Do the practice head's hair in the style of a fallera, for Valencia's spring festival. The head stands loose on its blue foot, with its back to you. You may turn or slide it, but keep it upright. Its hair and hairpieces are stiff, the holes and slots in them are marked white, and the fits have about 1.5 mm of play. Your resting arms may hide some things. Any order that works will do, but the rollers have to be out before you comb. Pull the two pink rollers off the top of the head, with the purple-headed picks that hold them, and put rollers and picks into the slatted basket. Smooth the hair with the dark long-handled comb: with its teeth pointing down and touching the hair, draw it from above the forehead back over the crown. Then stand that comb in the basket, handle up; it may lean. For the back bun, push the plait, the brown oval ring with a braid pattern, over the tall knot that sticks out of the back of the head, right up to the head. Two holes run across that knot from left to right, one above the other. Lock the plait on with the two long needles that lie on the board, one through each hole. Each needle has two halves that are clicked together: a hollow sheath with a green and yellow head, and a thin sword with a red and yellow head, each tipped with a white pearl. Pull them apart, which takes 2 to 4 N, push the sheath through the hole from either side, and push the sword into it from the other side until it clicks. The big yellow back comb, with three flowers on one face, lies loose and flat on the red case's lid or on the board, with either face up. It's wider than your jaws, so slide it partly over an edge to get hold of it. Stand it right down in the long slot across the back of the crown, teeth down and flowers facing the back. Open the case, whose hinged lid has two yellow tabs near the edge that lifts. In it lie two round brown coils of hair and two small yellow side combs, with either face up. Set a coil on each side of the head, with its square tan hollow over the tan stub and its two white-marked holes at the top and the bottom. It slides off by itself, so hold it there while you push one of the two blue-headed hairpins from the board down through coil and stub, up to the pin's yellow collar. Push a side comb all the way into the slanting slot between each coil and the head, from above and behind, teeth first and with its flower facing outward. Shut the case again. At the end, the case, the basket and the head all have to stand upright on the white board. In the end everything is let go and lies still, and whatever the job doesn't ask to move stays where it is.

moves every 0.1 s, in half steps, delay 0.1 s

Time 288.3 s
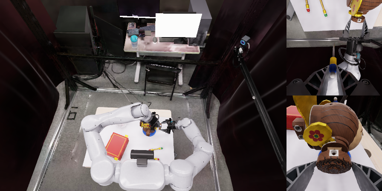C557 R538840384418555517520500598058e597763309 L534780361556582491511503599011e423729341

L501546548
L501546546
L503550552e526538504
L501546548e526538504
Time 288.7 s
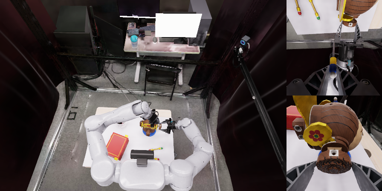C557 R538840384418555517520500598058e597763309 L534790372555583491511503599011e427734342

L505546542
L505554544
L499554538
L498556526e524546496
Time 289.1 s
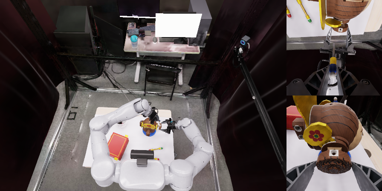C557 R538840384418555517520500598058e597763309 L535798380556582491511503599011e432739343

L501554518e523552491
L505546508
L503536510
L501526508
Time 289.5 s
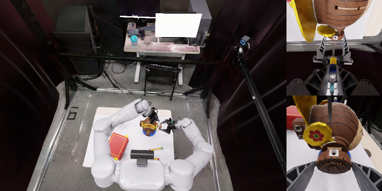C557 R538840384418555517520500598058e597763309 L535807384556582491511503599011e436746342

L500524502e511536489
L500524500e511542487
L504520496
L502516498
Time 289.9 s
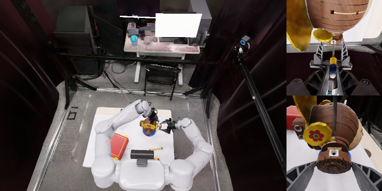C557 R538840384418555517520500598058e597763309 L535811385556583491511503599011e437751341

L500514500
L502514502e509522491
L500516502e509524491
L504512496
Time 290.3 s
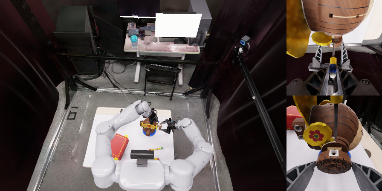C557 R538840384418555517520500598058e597763309 L535814385556583491511503599011e438754340

L502508498
L502504500
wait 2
R496498502
R494498502498498500490
R490498503
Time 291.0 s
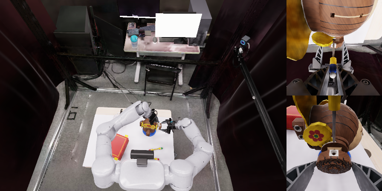C557 R538840384418555516520500598058e597763309 L535815385556582491511504599011e439756339

R490498503
R494500502
R494500502
R492500503
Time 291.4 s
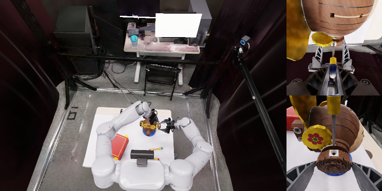C557 R536840384418555516519501598058e596763310 L535815385556582491511504599011e439756339

R494498502
R492498501
R492500501
R494500502
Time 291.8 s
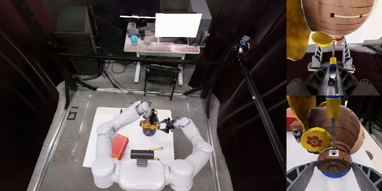C557 R535840385418555516519501598058e596763310 L535815385556582491511504599011e439756339

R494498502
R496498502
hold
hold
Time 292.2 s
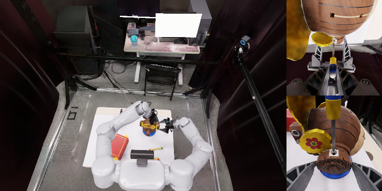C557 R534840385418555515519501598058e596763310 L535815385556582491511504599011e439756339

hold
L500504500502500502490
L500508500504500506490
L500508498
L502506498
L500508500
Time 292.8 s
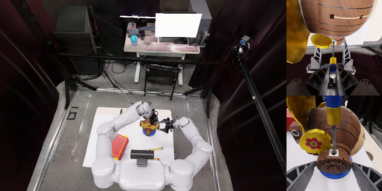C557 R534840385418555515519501598058e596763310 L535817385554584492511503599011e440756339

L500512500
L498514498
L498516498
L498516500
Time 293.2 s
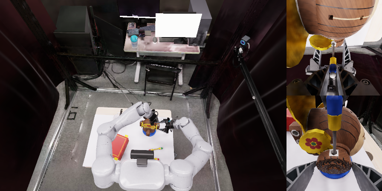C557 R534840385418555516519501598058e596763310 L535818385554584492511502599011e440756339

L498516500
L498514500
L498514500
L498514500
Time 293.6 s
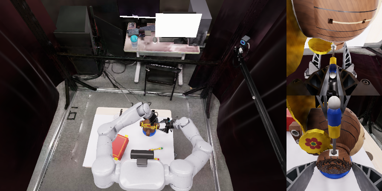C557 R534840385418555516519501598058e596763310 L535821385554584492511502599011e441757339

L498514500
L498510500
L498508500
L498508500
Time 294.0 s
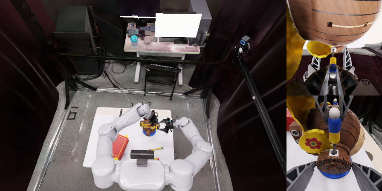C557 R534840385418555516519501598058e596763310 L535822385554584492511502599011e441758338

L498506500
L498504500
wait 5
L500502500501500510508
L498502500503500520500
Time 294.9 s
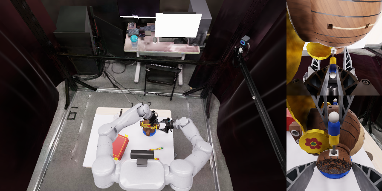C557 R534840385418555515519501598058e596763310 L535823385553585492511502599011e442757339

L498500500502502524500
L498498500503502522508
L498498500502502524500
L500498500502502524500
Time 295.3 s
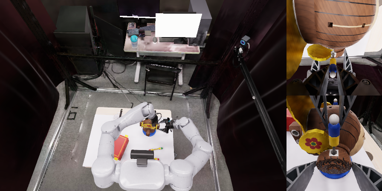C557 R534840385418555515519501598058e596763310 L534824385538592494511502599012e448753341

L502496500502500524500
L500496500502500524500
L502496500501502512500
hold
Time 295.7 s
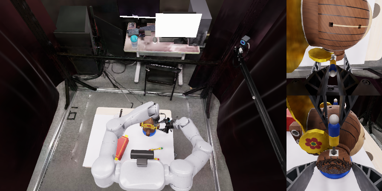C557 R534840385418555515519501598058e596763310 L534824385522597495511502599012e455748343

hold
hold
hold
R500500500500500500514 L500502498500500502490
R500500500500500500512 L500506498
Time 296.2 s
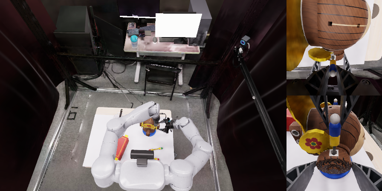C557 R534840385418555515519501598058e596763310 L534824385522597495511502599012e456748343

R500502500500500498509 L500508500502500502490
R504502500 L500508500502500500490
R506504500 L500510500502500502490
R508504501 L500510498
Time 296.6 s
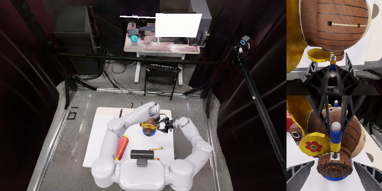C557 R533839385418555515518501598068e596763310 L534825385521598496511502599011e456748343

R508504501 L500510498
R508506501 L498512500
R506506500 L498512500
R506506500 L500512500
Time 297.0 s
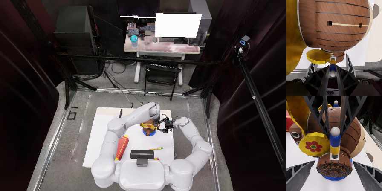C557 R533839385418555515518501598068e596763311 L535826385521598496511502599011e457749343

R506504500 L500512498502500502490
R506504500 L498510498
R506504500 L500510498
R506504500 L500510500
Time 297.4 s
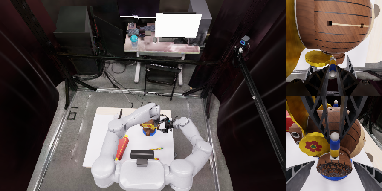C557 R533839385418555515518501598068e596763311 L535828385520598497511501599011e458749343

R506504500 L500510500
R506504500 L500508500
R504504500 L498508500
L498510500
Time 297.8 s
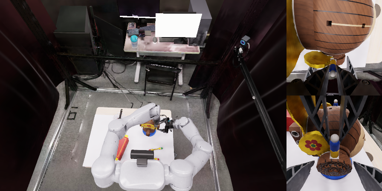C557 R534840385418555515519501598068e596763310 L535829385520598497511501599011e458750343

R500500500 L500500500
hold
hold
hold
